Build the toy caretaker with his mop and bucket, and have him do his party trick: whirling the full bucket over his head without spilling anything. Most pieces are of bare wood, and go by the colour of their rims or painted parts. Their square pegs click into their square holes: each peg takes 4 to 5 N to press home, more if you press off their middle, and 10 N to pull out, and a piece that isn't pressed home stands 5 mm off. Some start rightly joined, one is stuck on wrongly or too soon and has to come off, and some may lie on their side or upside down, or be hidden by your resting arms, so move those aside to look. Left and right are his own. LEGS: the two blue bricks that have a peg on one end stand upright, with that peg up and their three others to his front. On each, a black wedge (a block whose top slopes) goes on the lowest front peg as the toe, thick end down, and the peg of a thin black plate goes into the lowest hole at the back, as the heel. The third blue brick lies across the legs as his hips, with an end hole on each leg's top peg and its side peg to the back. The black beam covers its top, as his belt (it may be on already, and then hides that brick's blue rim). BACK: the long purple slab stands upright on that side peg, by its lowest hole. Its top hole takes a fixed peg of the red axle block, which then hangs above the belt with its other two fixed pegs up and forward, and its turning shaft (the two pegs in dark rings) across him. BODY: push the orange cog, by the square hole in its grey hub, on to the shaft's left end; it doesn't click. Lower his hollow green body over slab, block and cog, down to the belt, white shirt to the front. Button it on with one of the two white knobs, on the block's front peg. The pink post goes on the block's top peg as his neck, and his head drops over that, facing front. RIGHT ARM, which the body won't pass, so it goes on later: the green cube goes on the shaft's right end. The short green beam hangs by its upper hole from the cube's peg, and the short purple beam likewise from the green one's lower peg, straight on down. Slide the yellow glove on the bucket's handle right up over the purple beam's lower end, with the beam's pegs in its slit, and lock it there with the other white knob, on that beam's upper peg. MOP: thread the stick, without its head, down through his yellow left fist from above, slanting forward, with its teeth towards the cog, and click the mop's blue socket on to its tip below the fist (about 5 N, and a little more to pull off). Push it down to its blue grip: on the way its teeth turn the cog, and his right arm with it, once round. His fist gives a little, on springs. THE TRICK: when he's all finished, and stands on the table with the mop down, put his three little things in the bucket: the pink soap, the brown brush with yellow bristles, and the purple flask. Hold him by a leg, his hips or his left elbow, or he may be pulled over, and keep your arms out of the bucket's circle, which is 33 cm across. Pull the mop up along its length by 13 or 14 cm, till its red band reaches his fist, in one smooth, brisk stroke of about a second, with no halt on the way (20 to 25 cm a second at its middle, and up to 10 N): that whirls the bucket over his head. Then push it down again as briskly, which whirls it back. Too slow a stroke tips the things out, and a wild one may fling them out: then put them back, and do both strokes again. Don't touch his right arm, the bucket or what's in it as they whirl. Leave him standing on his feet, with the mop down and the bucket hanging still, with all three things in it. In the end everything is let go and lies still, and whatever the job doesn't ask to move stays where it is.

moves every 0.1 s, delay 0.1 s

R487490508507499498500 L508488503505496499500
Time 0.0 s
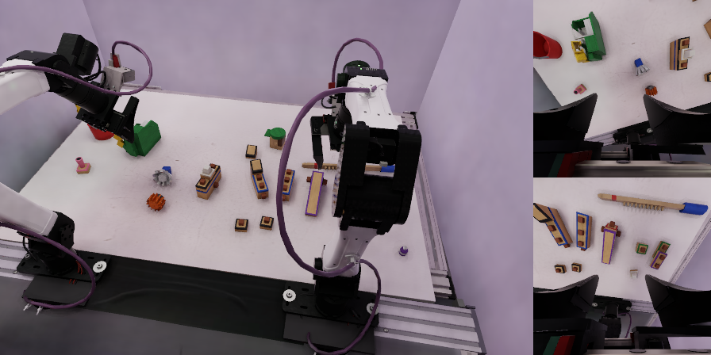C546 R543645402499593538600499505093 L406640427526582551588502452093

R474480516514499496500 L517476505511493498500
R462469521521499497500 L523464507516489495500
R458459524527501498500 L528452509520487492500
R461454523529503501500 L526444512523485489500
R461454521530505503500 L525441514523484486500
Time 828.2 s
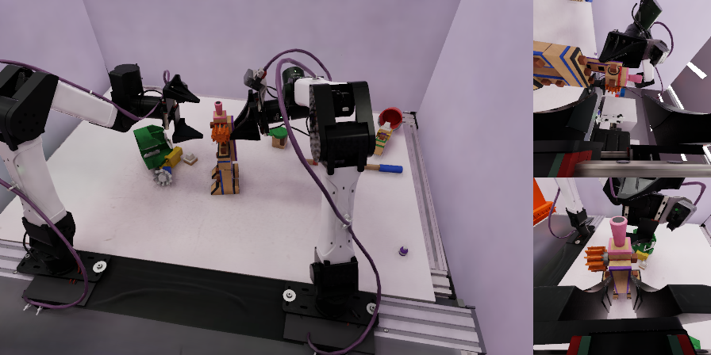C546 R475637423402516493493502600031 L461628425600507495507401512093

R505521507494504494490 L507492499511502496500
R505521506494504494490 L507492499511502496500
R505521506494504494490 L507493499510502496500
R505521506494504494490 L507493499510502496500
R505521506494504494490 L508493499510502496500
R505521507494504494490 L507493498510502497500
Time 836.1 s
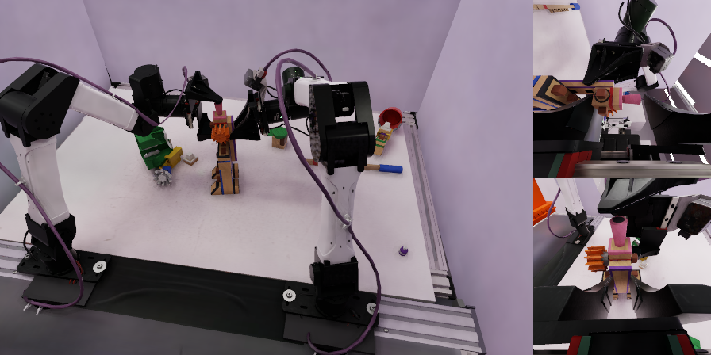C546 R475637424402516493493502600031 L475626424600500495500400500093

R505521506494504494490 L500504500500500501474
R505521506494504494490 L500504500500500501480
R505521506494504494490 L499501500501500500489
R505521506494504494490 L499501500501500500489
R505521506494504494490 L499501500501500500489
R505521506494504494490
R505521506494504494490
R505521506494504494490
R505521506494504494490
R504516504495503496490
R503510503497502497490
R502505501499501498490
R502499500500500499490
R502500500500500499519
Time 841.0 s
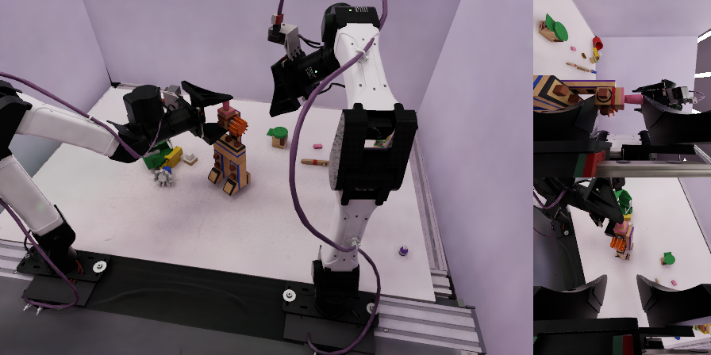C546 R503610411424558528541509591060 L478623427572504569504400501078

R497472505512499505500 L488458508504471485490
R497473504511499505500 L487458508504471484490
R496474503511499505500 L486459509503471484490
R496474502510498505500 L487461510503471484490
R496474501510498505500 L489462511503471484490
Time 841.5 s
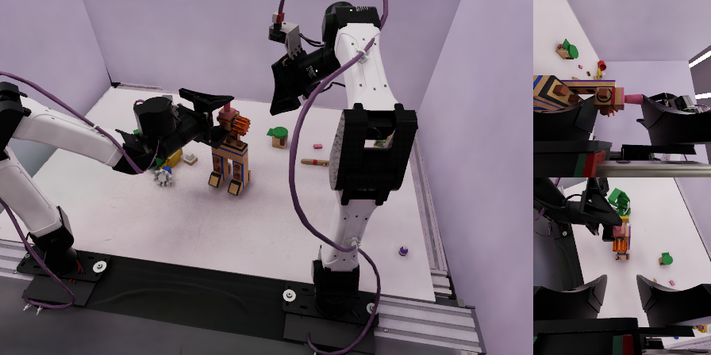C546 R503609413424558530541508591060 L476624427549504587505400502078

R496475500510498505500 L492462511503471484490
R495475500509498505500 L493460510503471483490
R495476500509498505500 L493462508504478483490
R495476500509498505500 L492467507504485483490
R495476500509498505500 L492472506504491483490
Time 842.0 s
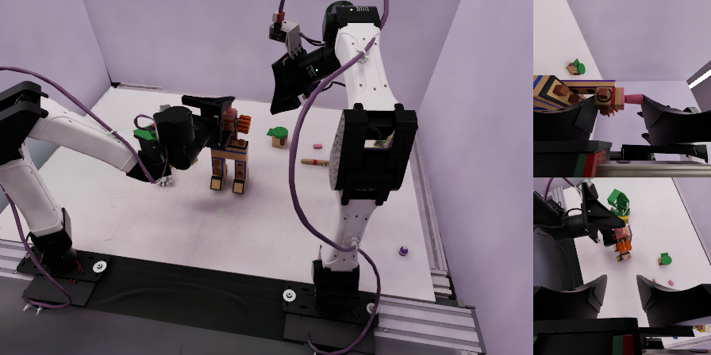C546 R504609413424558530541507591060 L476625429526504596506400503078

R495476500509498505500 L494473504504494483490
R495476500509498505500 L498477502504497485490
R495477500509498505500 L499481501503498487490
R496481499507498504500 L500485500503499488490
R497489499504499503500 L499486500502499489490
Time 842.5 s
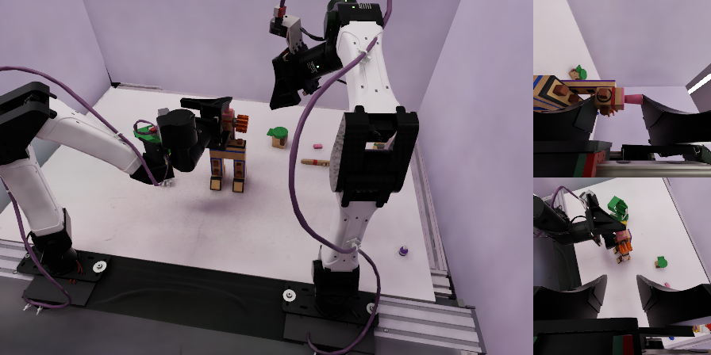C546 R503604413422553533541502591060 L475626430520503598504400502078

R498496500 L500489500502499491490
L499492499501500493490
L499495499501500494490
L500498499500500495490
L500500499500500496490
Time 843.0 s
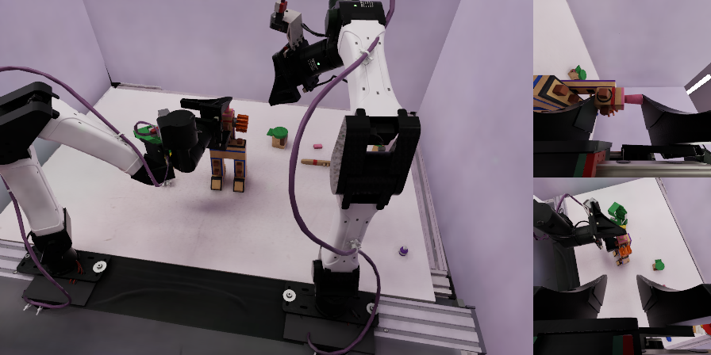C546 R503602413422552534540501591060 L474626430520502598503400502078

L500500499500500496490
L501500499500500496490
L501500499500500496490
L501500499500500497490
L501499499500501497490
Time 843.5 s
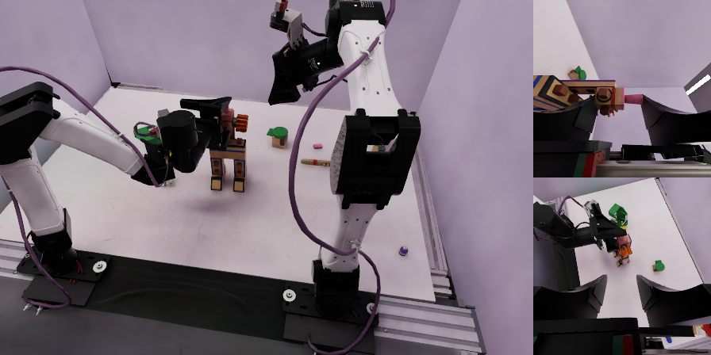C546 R502602413421551534540501592060 L474626430519502598503400502078

L501499499500501497490
L501500498500501497490
L501499499500501497490
L501499499500500497490
L501500499499500497490
L500500499499500497490
L501500499500501497490
L501499498500501497490
L501499498500501497490
L501499499500501497516
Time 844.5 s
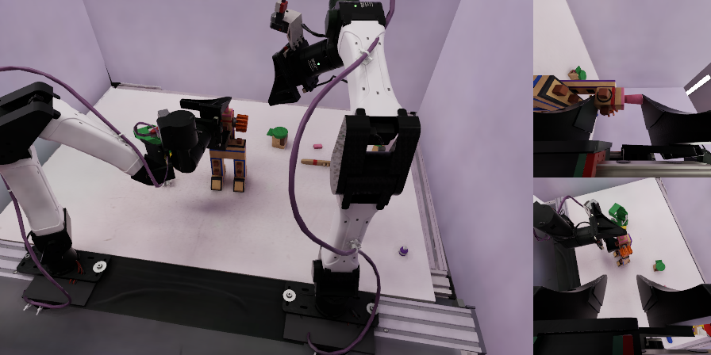C546 R502603413421552534540502592060 L474626430519502598503400502078

L501500499499501497516
L501500499499500497514
L501500499499500497500
L501500499499500497500
L501500499499501497500
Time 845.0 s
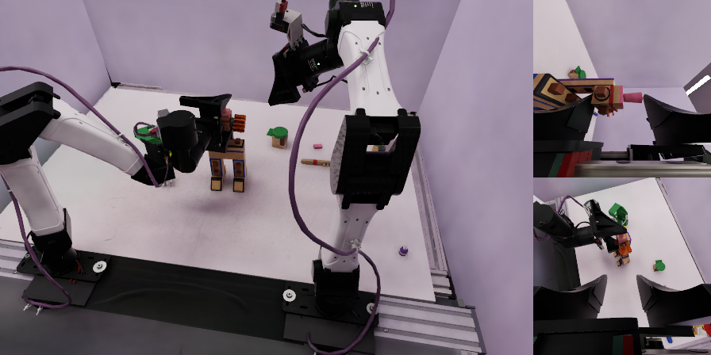C546 R502603413421552534540502592060 L474626430519502598503400502093

L501500499499501497500
L501500499500501497500
hold
L501500499500500497500
hold
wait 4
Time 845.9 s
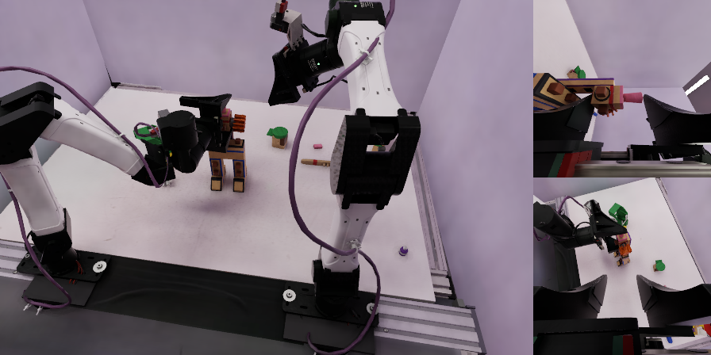C546 R502603413421552534540502592060 L474626430519502598502400501093

hold
hold
hold
hold
hold
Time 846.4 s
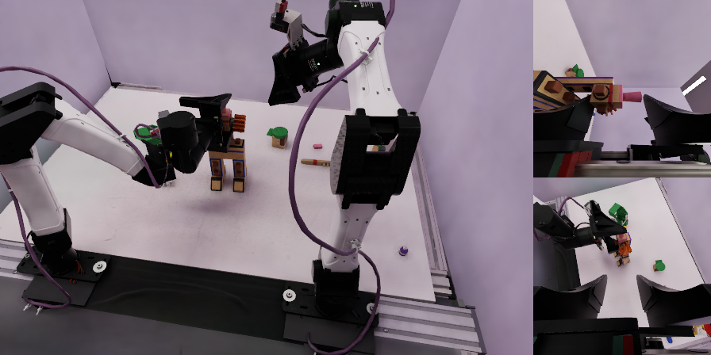C546 R502603413421552534540502592060 L475626430520501598500400501093

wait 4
L499501497
L498502494
L497502488
L496499485
L493495480
L491494476
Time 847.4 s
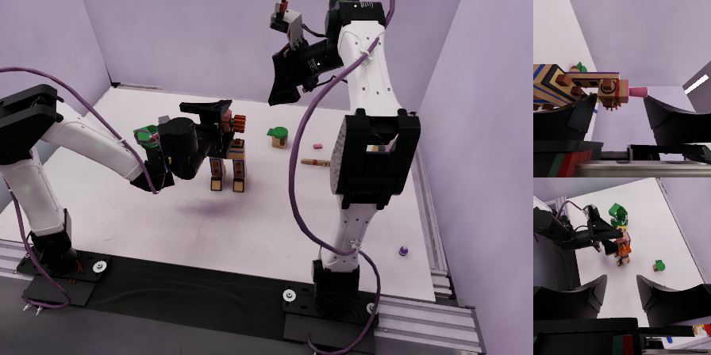C546 R502603413421552534540502592060 L475628426521502598501400502093

L491493471500500499500
L491493469
L497485471500501497500
L503480472500503495500
L508478474500504494500
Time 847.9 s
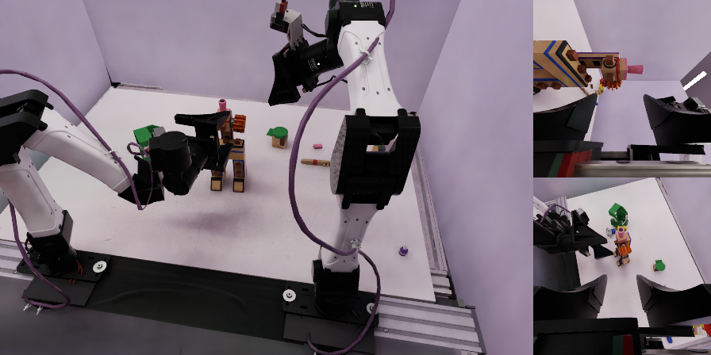C546 R502603413421552534540502592060 L476627413525501597499400502093

L512478475500506494500
L515475476500507493500
L517470476500507492500
L519464472500508490500
L520459468499510489500
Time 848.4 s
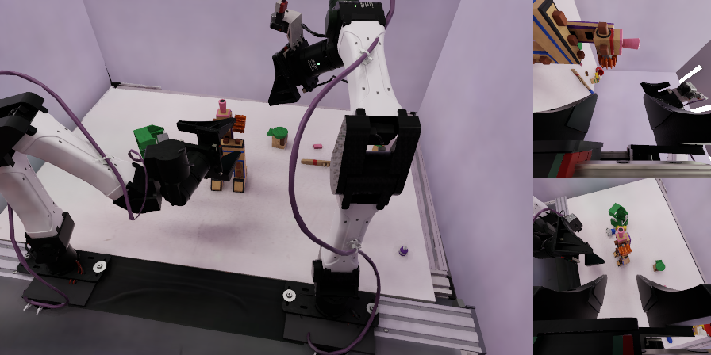C546 R502603413421552534540502592060 L482623402535500594494400502093

L514466477499507491500
L512465477499507491500
L512465475499508491500
L514464470499509490500
L515460465498511489500
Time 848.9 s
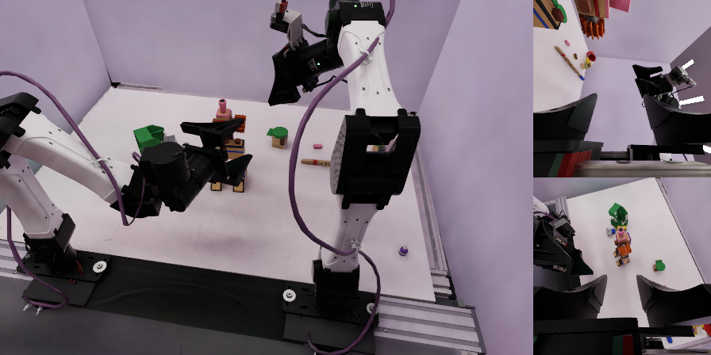C546 R502603413421552534540502592060 L488617391545498589486401505093

L514458464498511489500
L513456462498512489500
L509462472498509491500
L509459464497511490500
L509454455497514488500
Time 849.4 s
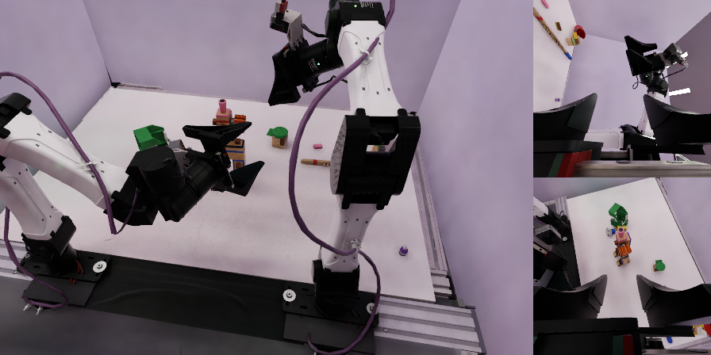C546 R502603413421552534540502592060 L493609378555495583478403509093

L509446441496518487500
L507440435496520486500
L503437438496520487500
L501437440496520488500
L500436443499520493500
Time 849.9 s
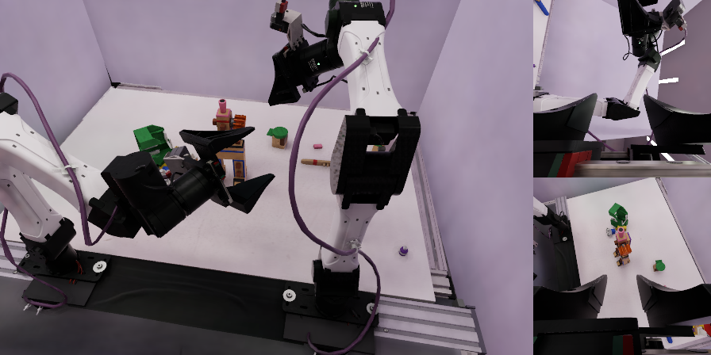C546 R502603413421552534540502592060 L497594354572490569468408520093

L499433446503520496500
L502440468509514504500
L505449489515509510500
L508467513520502516500
L510481527522498520500
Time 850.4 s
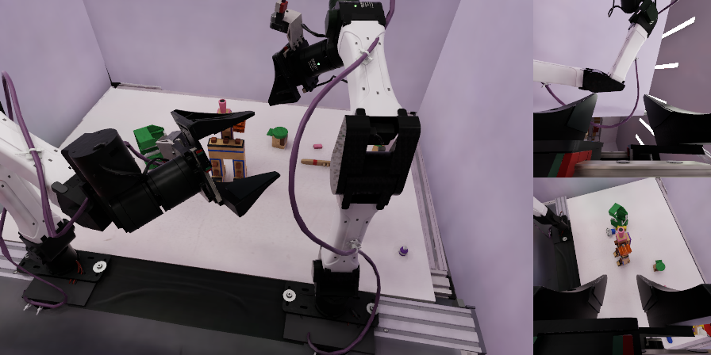C546 R502603413421552534540502592060 L499575340582487556472406520093

L509491541522494522500
L507494545521493523500
L502494546520494523500
L499495547519494523500
L497494533515497517500
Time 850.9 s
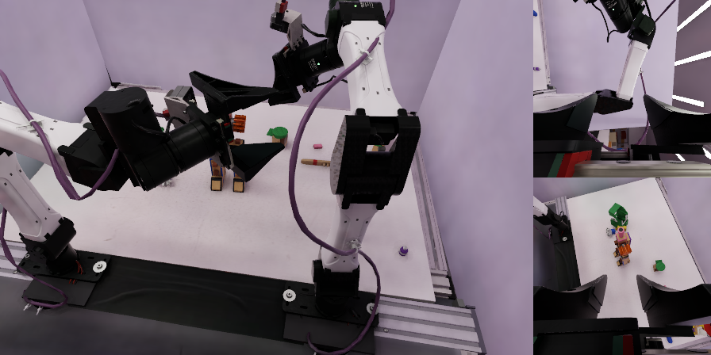C546 R502603413421552534540502592060 L503577357578495563496400497093

L493493534514497517500
L490492536513496517500
L489487532511497514500
L486486538511496514500
L484489538511496516500
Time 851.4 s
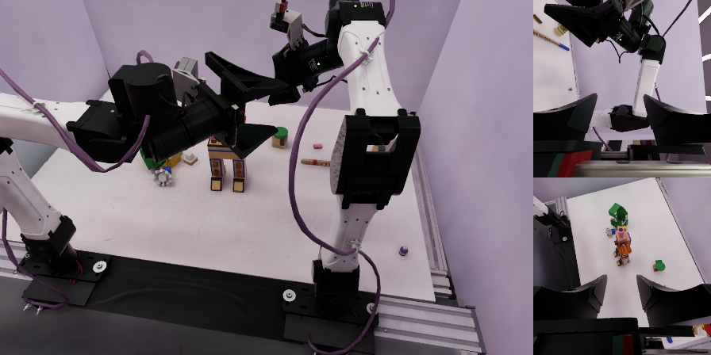C546 R502603413421552534540502592060 L503580370574502568517403484093

L484488533510497514500
L480487537510496515500
L478488538510496517500
L478487533509497514500
L474488537509496515500
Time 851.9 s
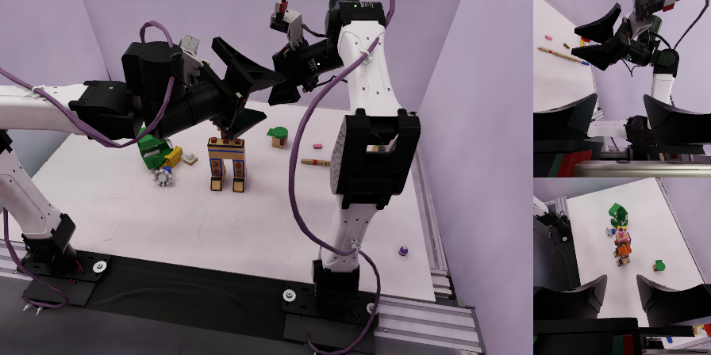C546 R502603413421552534540502592060 L499582383568510573537410477093

L472491536508496517500
L473489532507497515500
L469487534507496516500
L466490534507497518500
L468491530506498516500
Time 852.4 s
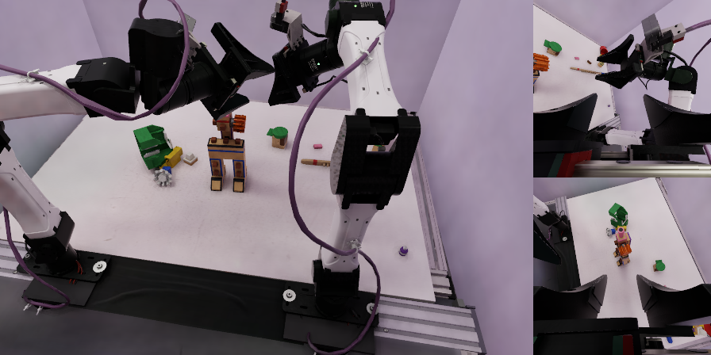C546 R502603413421552534540502592060 L493584395561518577556421474093

L464491532506497517500
L461492531506497518500
L462490527505498517500
L458489528505498517500
L455490526504498518500
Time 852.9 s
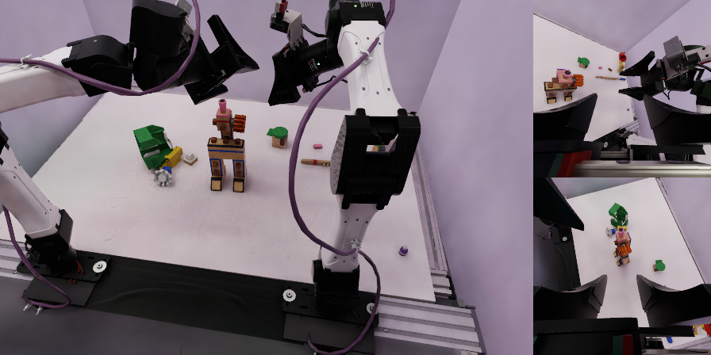C546 R502603413421552534540502592060 L483587407552527581572436474093

L456491523504498517500
L452490522503498517500
L450490521502498518500
L451489519502499517500
L448489517501499517500
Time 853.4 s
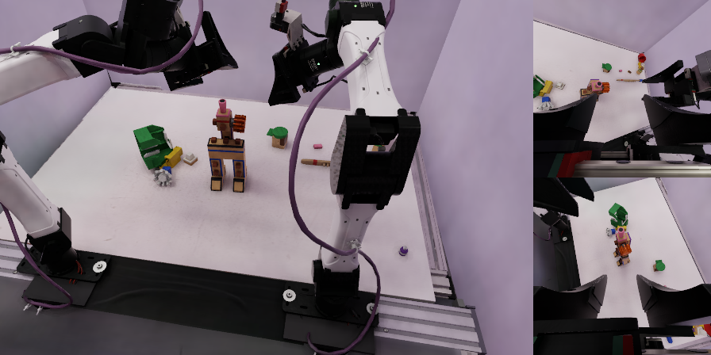C546 R502603413421552534540502592060 L470589417542536583586454477093

L447493514500499518500
L447493512500499518500
L444492510499499518500
L443492507498500518500
L443492505498500517500
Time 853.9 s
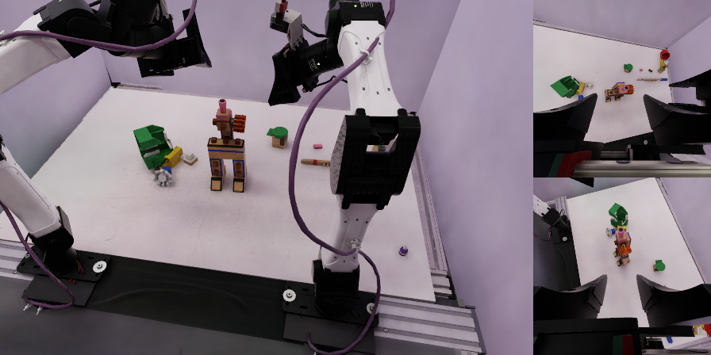C546 R502603413421552534540502592060 L454591424530547583594473481093

L444494502497501517500
L448496499496501517500
L452495498496502515500
L460492496497502512500
L467495497497502511500
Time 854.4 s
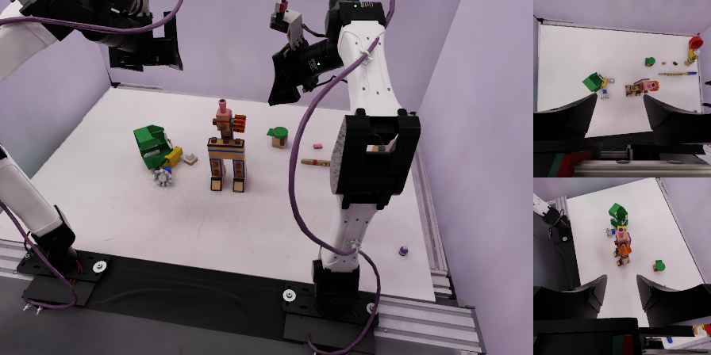C546 R502603413421552534540502592060 L439593427519557580598491483093

L472496496497503509500
L476496497498502508500
L478497498498502507500
L481495498498502506500
L482494499499501505500
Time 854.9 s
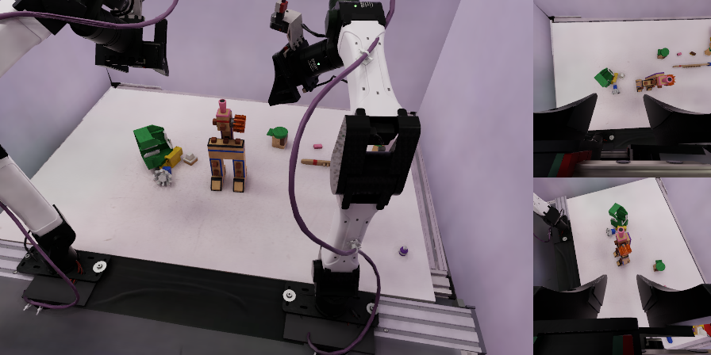C546 R502603413421552534540502592060 L433594426515562577598499481093

L483493500499501505500
L483495500499501505500
L486494500499501504500
L488493500
L491492499
